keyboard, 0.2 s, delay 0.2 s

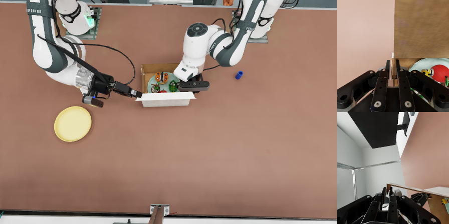R -111 646 283, 95 7 -30, 0 98 21, 13. L 102 846 367, 1 96 -28, -100 0 -3, 15. Camera 927, 0 95 32, 100 0 0

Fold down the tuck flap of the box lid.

R> s1 z6 L> z4
